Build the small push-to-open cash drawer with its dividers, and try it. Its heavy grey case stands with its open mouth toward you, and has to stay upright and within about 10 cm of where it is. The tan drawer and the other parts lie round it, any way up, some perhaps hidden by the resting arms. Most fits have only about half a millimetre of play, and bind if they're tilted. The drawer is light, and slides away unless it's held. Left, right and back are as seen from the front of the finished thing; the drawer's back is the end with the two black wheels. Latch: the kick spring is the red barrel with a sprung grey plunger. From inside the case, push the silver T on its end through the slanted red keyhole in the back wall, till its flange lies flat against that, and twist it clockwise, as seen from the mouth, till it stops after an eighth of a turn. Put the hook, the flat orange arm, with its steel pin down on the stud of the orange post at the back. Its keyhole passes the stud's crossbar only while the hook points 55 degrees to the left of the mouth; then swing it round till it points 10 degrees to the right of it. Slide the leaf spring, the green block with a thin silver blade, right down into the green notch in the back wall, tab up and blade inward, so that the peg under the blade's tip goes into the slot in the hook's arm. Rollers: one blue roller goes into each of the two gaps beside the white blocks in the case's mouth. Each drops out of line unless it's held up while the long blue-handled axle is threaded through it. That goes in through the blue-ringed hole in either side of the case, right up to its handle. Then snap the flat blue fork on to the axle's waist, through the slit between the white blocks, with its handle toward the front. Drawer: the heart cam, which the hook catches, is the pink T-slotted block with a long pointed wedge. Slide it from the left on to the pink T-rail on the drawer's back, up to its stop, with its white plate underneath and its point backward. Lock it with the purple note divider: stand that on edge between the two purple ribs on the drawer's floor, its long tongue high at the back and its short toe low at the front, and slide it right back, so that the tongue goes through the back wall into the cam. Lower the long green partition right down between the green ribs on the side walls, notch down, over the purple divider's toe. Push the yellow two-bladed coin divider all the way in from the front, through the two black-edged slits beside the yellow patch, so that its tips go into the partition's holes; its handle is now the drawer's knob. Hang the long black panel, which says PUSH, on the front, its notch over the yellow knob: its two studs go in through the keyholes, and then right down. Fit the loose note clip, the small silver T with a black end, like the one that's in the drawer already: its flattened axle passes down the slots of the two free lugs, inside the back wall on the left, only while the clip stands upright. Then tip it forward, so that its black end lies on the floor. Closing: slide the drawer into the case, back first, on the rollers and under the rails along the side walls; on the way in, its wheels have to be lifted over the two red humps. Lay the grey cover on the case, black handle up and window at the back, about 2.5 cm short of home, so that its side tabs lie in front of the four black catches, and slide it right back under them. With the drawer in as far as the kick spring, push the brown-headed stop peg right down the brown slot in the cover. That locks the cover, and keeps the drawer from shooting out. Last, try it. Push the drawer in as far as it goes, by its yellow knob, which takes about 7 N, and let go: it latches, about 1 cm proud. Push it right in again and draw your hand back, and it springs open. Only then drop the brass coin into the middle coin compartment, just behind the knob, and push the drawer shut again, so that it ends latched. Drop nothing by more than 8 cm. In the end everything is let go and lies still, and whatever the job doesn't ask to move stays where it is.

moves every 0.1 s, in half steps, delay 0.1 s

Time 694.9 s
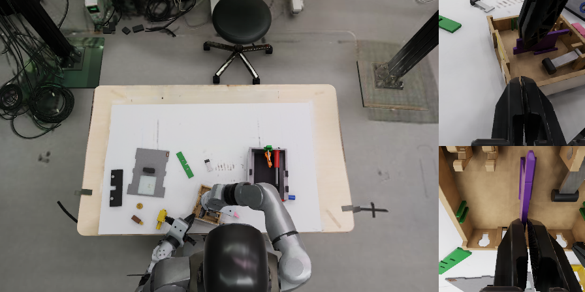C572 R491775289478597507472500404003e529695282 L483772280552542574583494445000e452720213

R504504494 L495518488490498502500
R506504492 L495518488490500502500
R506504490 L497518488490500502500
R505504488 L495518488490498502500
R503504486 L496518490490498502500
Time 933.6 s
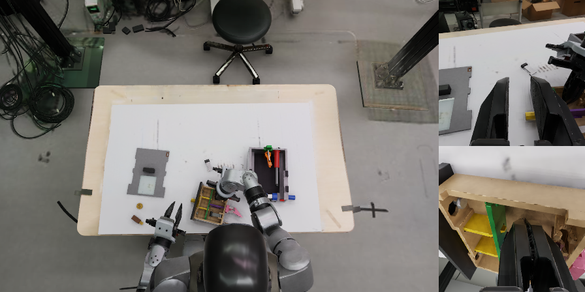C572 R499777292471593479594523475000e537719270 L471741286528524593596499471017e452709201

R514512489498498492500
R513512487498498492500
R514512489498498492500
R511510487496498492500
R511512487496498492500
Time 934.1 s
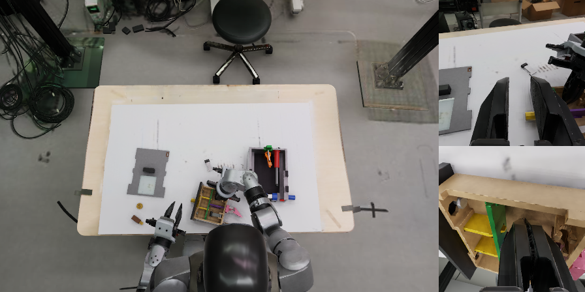C572 R499777292471593479594524475000e537719270 L471741286528524593596499471017e452709201

R511512487496498492500
R513512487496496492500
R513512487496498492500
R513512487496498492500
R514512489496498492500
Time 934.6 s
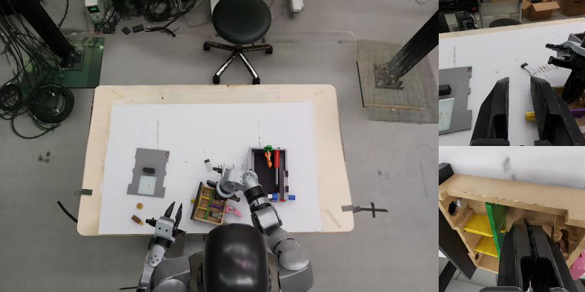C572 R499777292471593479594523475000e537719270 L471741286528524593596499471018e452709201

R511512487496496492500
R513512487496496490500
R513512487498498490500
R513512487498498490500
R512510489498498492500
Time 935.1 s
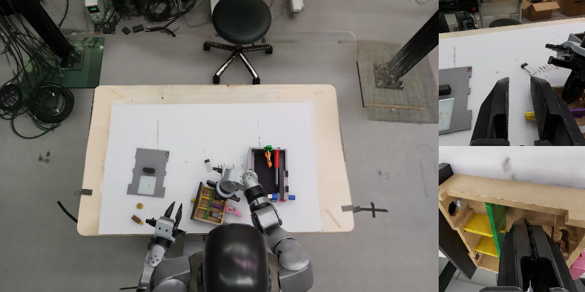C572 R499777292471593479594523475000e536718270 L471741286528524593596499471018e452709201

R511510487496498492500
R511510487496498492500
R513512487496496492500 Le500500500
R513512487498496492500 Le500500500
R513512487496496492500 Le500500500
R512512489498498492500 Le500500500
R513512487496498492500
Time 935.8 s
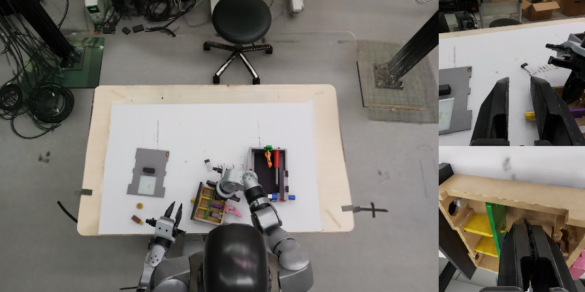C572 R499777292471593479594523475000e537719270 L471741286528524593596499471018e452709201

R514510489498498492500
R511510487496498492500
R514512489496498492500
R513512487496496492500
R511512487496496492500
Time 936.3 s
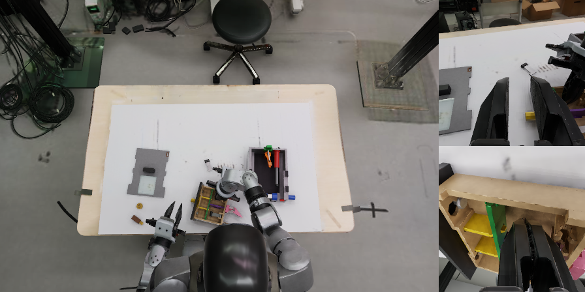C572 R499777292471593479594523475000e537719270 L471741286528524593596499471018e452709201

R514512489498498492500
R514512489498498490500
R514510489498498492500
R511510487496498492500
R511510487496498492500
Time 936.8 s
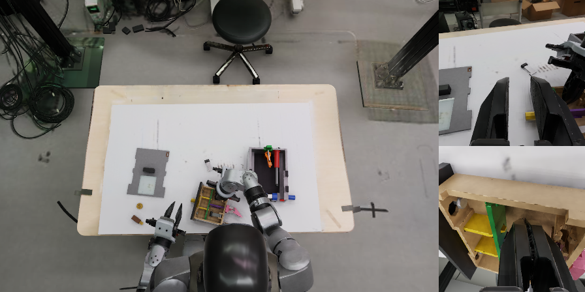C572 R499777292471593479594523475000e537719270 L471741286528524593596499471018e452709201

R513512487496496492500
R513512487496496490500
R508498492498498494500
R502482496500500498500
R504462502502500502500
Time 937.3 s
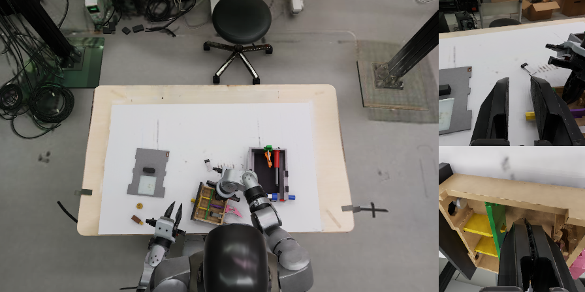C572 R501777291474594478594520474000e536719269 L471741286528524593596499471018e452709201

R499444512504498506500
R496456510
R498478502
R500496496
R498500496
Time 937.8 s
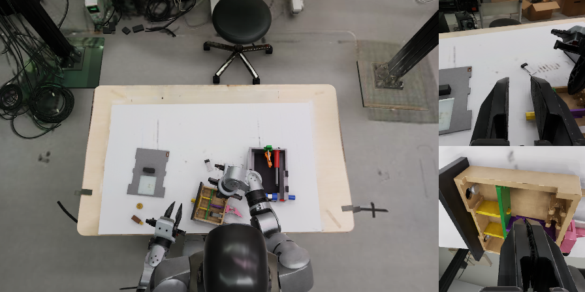C572 R501770293470593480593524474000e536721267 L471741286528524593596499471018e452709201

R498500496
R498500496
R498500496
R500500496
R500500496
R498500496
R498500496
R498500496
R498500496
R507492516506496492521
R514482535514494489521
R523484559523494483514
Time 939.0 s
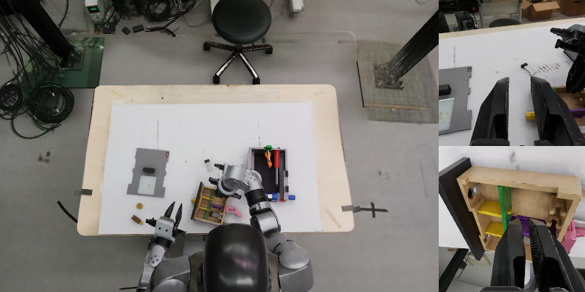C572 R501769295471594482594524475012e536720268 L471741286528524593596499471018e452709201

R531490569527494481500
R534492574529494479500
R536488576529494479500
R529490561523494481500
R535486558523494481500
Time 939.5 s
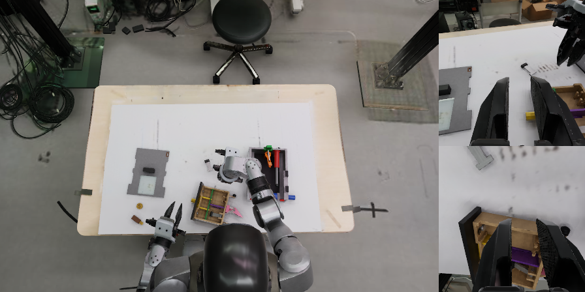C572 R506765310483599500597517484020e538714275 L471741286528524593596499471018e452709201

R537478562525494481500
R537474564525494483500
R549470552522502493500
R566468541520510501500
R562462537520512509500
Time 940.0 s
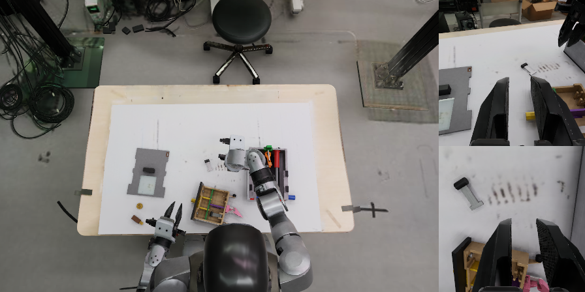C572 R514761321492598515599510488020e540709279 L471741286528524593596499471018e452709201

R561460527523512511500
R569464519523514511500
R571466513522514509500
R570466509524514507500
R574472502524514505500
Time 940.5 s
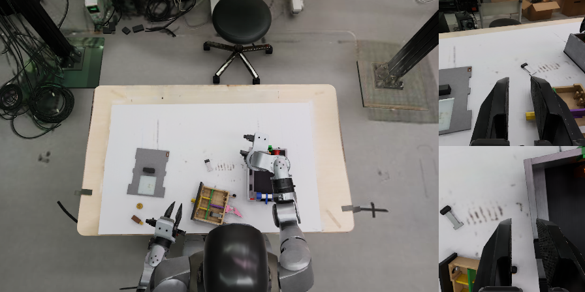C572 R529756324488595530596518480020e551717273 L471741286528524593596499471018e452709201

R572476501522512503500
R550478504516508501500
R538482498514504501500
R536486494512504499500
R540488494512504497500
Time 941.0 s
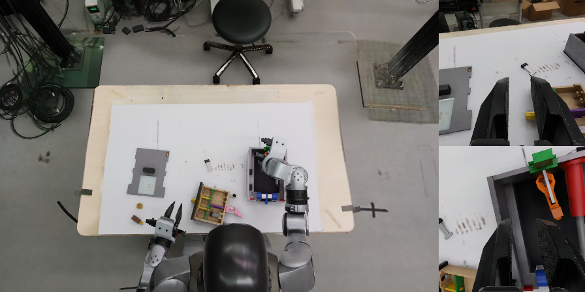C572 R541753323489590542594523476020e558721266 L471741286528524593596499471018e452709201

R534486496512504497500
R530488497510504498500
R526490497508502498500
R524492499506502498500
R526494497506502498500
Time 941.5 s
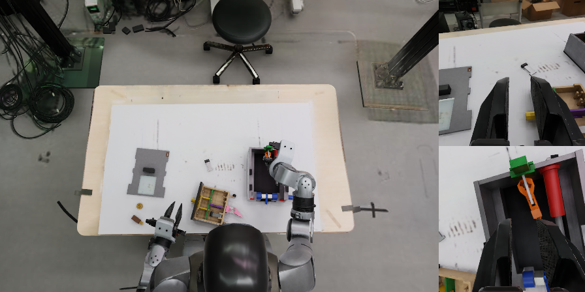C572 R546751322490587547594524477020e561722262 L471741286528524593596499471018e452709201

R526494497506504498500
R524494497504504498500
R518494499
R514496501
R512498501
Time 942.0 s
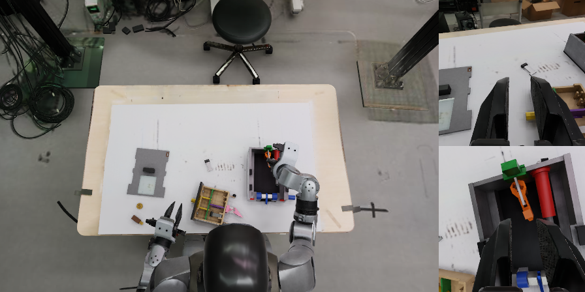C572 R548751321490586550594524477020e562723261 L471741286528524593596499471018e452709201

R512498501
R512498501
R512498501
R512498499
R512498501
R508500500
R506500500
R506500500
R506500500
R506500500
R506500500
R506500500
R506500500
R506500500
R506500500
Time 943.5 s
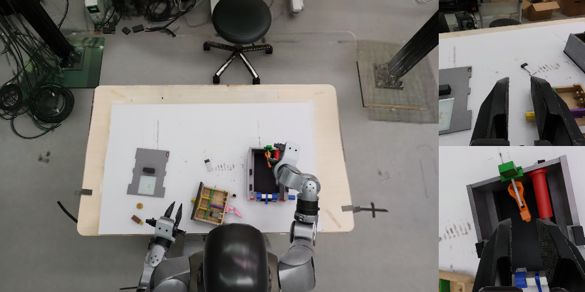C572 R549751321491586550594524476020e563723261 L471741286528524593596499471018e452709201

hold
hold
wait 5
L472502509494494500510
L443504521488490499510
L429506527484486499506
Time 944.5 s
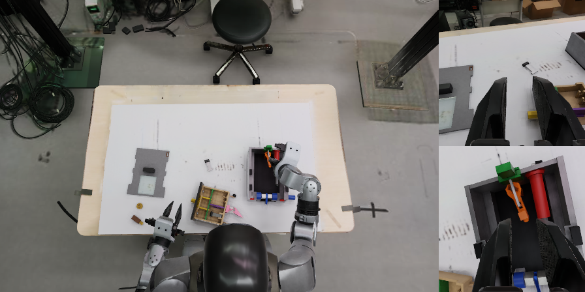C572 R550751321491586550594523476020e563723261 L469742286527526593596499473024e451708202

L426508536482482497500
L426512540478478499500
L439510533480482499500
L458520538476478499500
L468526548472474499500
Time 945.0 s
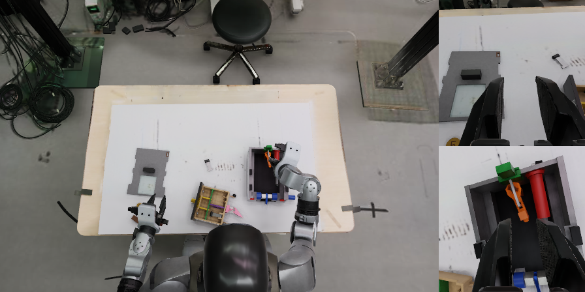C572 R550751321491586550594523476020e563723261 L455745293516540590599494485027e444708209

L487534555468472500500
L502544550464472498500
L526550543462472498500
L538552540464474500500
L533544524472482501500
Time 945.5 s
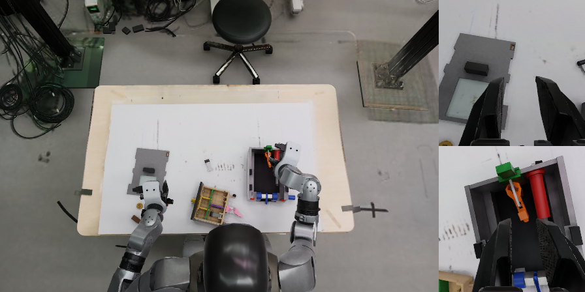C572 R550751321491586550594523476020e563723261 L456751306499558581599492507027e442717224

L535540522474484503500
L545538524476484501500
L552532532478484501500
L553534525478486503500
L559534525480486503500
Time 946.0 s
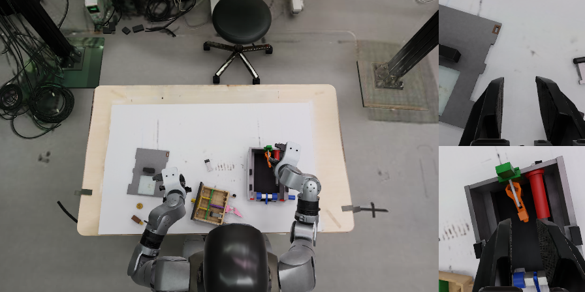C572 R550751321492586550594523476020e563723261 L467759312490572569598494521027e452727240

L561530525484488503500
L561526523486490503500
L559520523490490504500
L559518523492490504500
L537510518496494504500
